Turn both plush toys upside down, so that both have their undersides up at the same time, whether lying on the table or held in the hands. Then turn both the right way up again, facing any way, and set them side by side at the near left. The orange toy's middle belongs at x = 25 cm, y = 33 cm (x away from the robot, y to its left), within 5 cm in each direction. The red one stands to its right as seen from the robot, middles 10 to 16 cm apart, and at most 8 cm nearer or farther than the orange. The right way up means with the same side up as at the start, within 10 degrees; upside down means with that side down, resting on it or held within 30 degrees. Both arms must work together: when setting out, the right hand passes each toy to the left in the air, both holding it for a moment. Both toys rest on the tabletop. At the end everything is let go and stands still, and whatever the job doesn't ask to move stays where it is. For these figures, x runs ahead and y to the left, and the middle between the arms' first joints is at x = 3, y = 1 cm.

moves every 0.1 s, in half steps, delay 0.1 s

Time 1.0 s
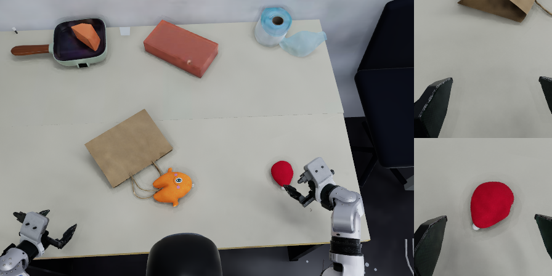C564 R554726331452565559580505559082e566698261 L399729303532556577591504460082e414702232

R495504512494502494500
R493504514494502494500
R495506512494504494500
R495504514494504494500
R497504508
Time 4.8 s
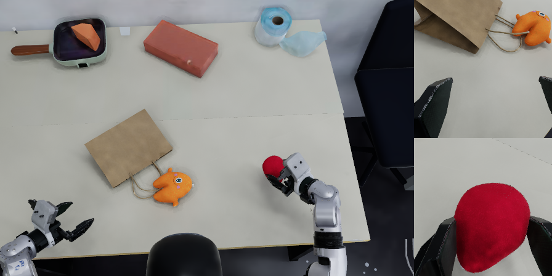C564 R539724338440549563573501568057e561705263 L417721306559546567580474446082e413700237

R461460487523488520490 L554474508496514474500
R459452487525488520490 L556474506494516472500
R453450483528486524490 L564468508492518467500
R461460485523488522490 L554474506494516474500
R463456485525486520490 L556474504494516474500
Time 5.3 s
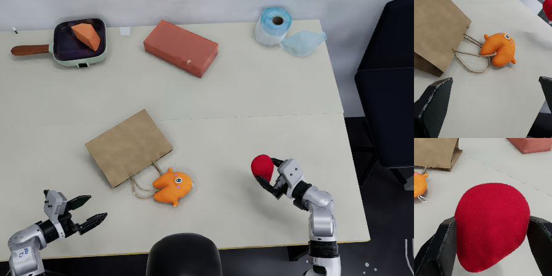C564 R528716335428527564566499575057e558710260 L429714308575533557566456439082e412701242

R455452481527484522490 L564468506494518468500
R461460483523488520490 L554472506496516474500
R461460481523488520490 L556474506492516471500
R453456479526484524490 L564468508492518467500
R463464481521488519490 L552472508494514474500
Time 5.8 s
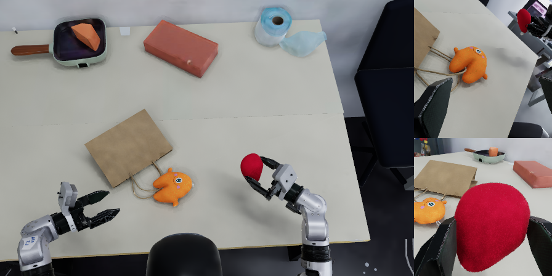C564 R520708332420505560560495580057e555714259 L441708310586518547548442434082e413702247

R459462481523486520490 L554474504492516471500
R449456476527482522490 L564470506492518467500
R459464481521486519490 L554472506496516474500
R457462479523486520490 L554476504494516474500
R449456476526484524490 L562468506492518469500
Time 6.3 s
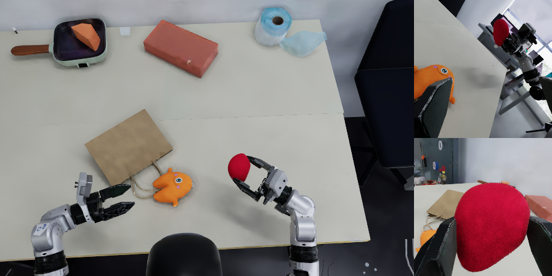C564 R512700329416485552554489584057e549718260 L452703312593503537529432433082e417706255

R457464479521486519490 L552472508496516474500
R457464477523484518490 L554472506494516472500
R452460475525482522490 L562468508492518467500
R459466479521484519490 L552470506496516474500
R457470479521486517490 L552472504494518476500
